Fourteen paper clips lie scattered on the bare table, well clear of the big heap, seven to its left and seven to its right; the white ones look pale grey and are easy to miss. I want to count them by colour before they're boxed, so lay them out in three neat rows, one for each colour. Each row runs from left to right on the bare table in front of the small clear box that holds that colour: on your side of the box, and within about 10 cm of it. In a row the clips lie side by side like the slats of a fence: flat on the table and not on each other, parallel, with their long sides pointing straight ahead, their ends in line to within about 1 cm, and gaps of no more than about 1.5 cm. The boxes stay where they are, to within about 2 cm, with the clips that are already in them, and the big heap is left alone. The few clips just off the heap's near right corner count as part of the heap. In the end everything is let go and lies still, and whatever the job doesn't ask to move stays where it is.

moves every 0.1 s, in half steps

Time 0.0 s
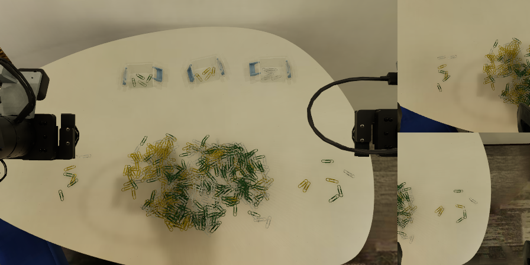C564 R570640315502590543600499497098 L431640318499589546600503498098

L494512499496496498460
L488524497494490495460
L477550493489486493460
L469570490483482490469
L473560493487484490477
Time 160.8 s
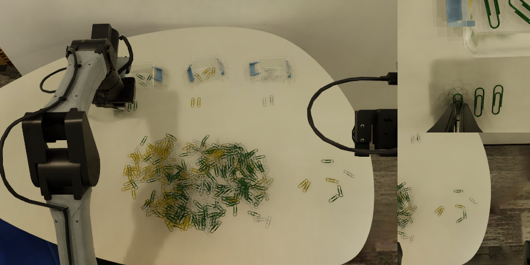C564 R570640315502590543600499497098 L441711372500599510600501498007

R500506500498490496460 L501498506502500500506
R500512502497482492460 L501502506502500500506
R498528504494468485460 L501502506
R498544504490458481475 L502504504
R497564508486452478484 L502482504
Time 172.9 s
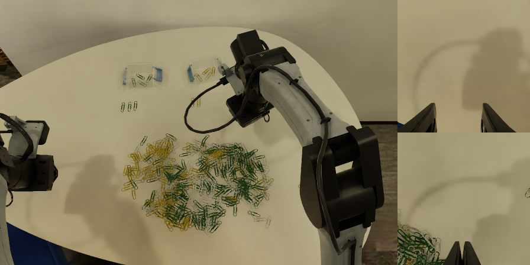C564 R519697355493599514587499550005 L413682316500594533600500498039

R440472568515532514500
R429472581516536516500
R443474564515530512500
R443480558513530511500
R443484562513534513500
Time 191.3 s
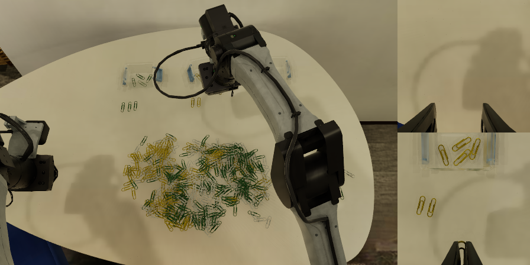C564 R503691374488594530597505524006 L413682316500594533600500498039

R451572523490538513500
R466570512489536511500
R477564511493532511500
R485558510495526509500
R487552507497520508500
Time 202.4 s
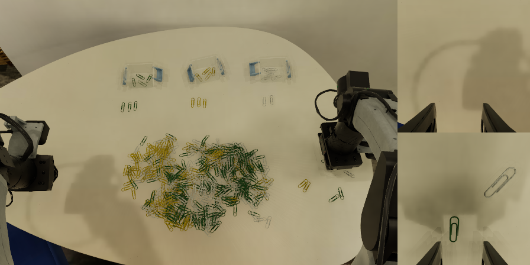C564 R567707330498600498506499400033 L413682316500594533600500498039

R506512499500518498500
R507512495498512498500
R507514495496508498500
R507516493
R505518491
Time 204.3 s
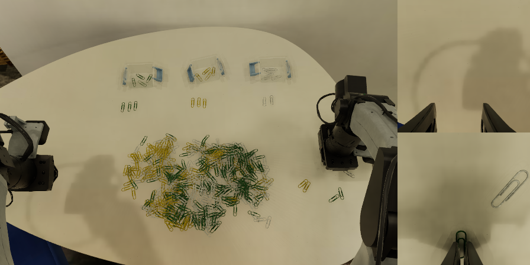C564 R567711330499600500499500400007 L413682316500594533600500498039

R503506494
R503506494
R503506494
R503506494
R503506494
R503506494
R503506494
R502490502504500498500
R501472510510500499500
R501456512514500498500
R502442516518500498500
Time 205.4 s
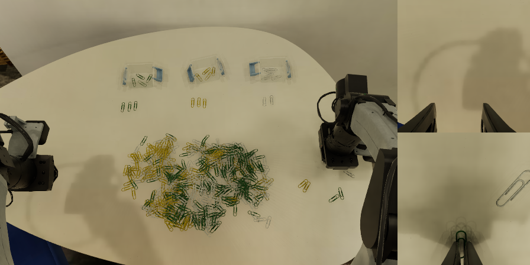C564 R567709332499600504499504400007 L413682316500594533600500498039

R501438510516500498500
R502442504510500499500
R500458500
R500468498
R500470500
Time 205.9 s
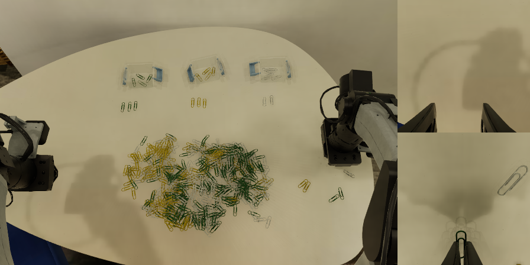C564 R568704332500600508499508400007 L413682316500594533600500498039

R500470502
R500472502
R500482500
R500494498
hold
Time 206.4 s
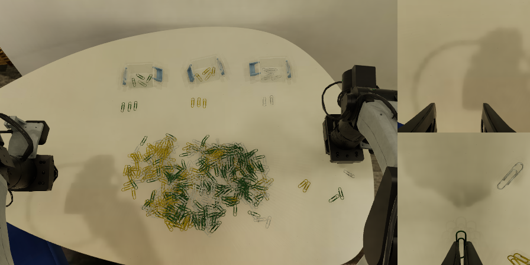C564 R568701333500600510499510400007 L413682316500594533600500498039

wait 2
R496488502502490500500
R492476503502480500500
R466462514506468501500
R443454524510458503500
R439460521508460503500
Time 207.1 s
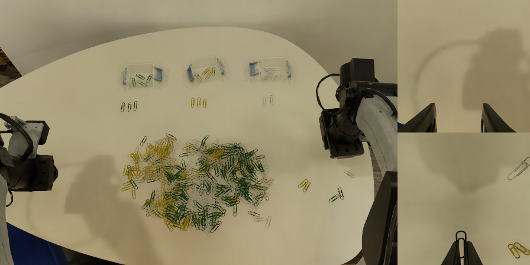C564 R564696335498599512512512401007 L413682316500594533600500498039

R425474522508462503500
R421488521508464503500
R413496526509464505500
R431498524508472505500
R432500533510474503500
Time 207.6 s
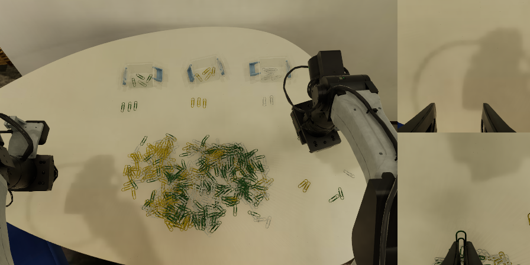C564 R550692338493599516531517406007 L413682316500594533600500498039

R428506536512472503500
R411512540512466503500
R428518534510472503500
R430518536510474503500
R425516540512472501500
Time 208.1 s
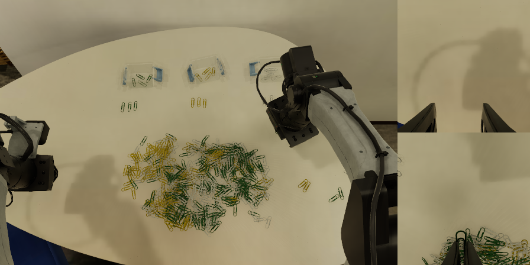C564 R537691343489597520545523414007 L413682316500594533600500498039

R410514546514468502500
R423516538512472501500
R426518536512472501500
R423518538512472501500
R409516544516468502500
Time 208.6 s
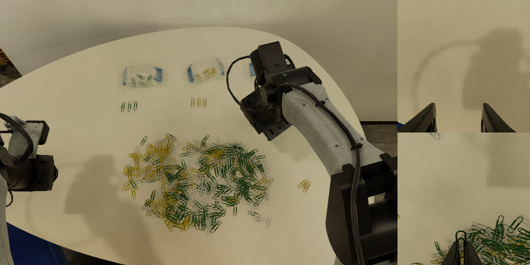C564 R523691348485596524559529424007 L413682316500594533600500498039

R423516538514472502500
R424516536514472500500
R421516538516472500500
R407516544518468500500
R424518534514474500500
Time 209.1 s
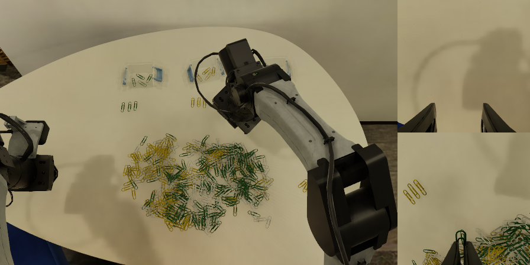C564 R508691353479594528571534438007 L413682316500594533600500498039

R424518536516474498500
R421518538516472498500
R407518542520468498500
R422518536516474498500
R424520534519474496500
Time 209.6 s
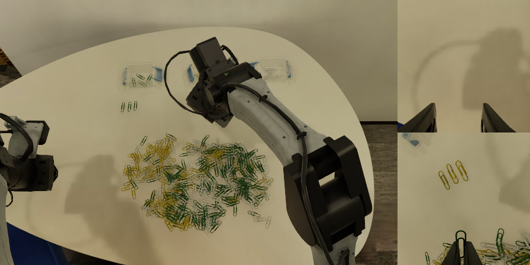C564 R494692357474591532579539453007 L413682316500594533600500498039

R421518538519474496500
R407518542523470494500
R422520534519476496500
R422522532519474496500
R422522534521474494500
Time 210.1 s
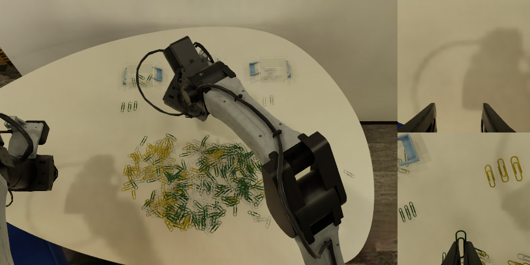C564 R481691362470588536586541469007 L413682316500594533600500498039

R409520540523472494500
R422522530519476494500
R420528527519474494500
R420534527521474492500
R412540532523472493500
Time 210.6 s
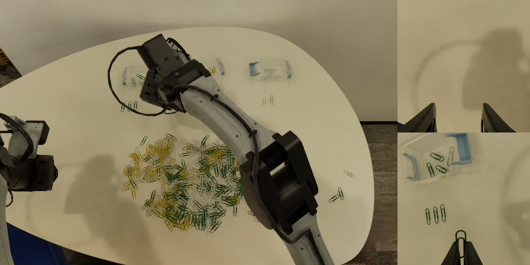C564 R466691367466584541589543487007 L413682316500594533600500498039

R429542522517478492500
R440552517519474490500
R452556517521472488500
R455556521523470489500
R462558520521472488500
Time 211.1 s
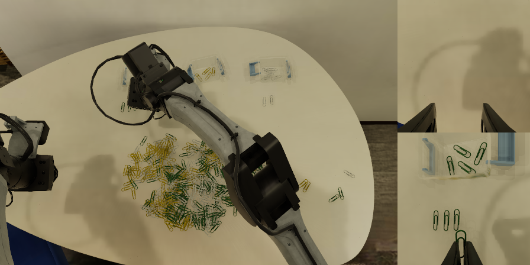C564 R458697369464583543592538505007 L413682316500594533600500498039

R468554517519476490500
R476542513517482492500
R479540512513486495500
R481548508508490497500
R483556504504494496500
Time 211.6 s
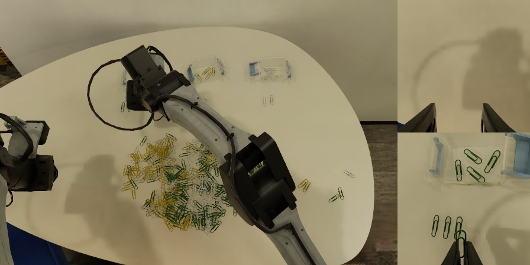C564 R456699371463581546593535515007 L413682316500594533600500498039

R486562500502496496500
R488566499
R488564499
R486560500
R484554500
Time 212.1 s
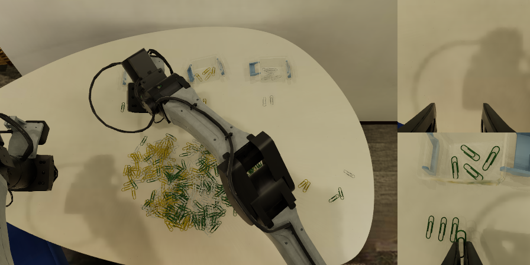C564 R456701371463581545593534515007 L413682316500594533600500498039

R486552500
R486550498
R486550498
R488550499
R488550499
R486550498
R488550499
R488550499
R488550499
R488550499
R488550499
R488550499
R488550499
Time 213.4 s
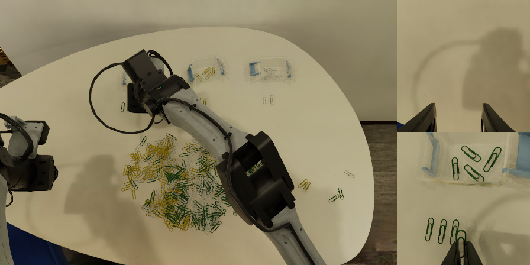C564 R456703371463581546593534515007 L413682316500594533600500498039

R488546497
R492528497
R494506501
R493498505
R496498504
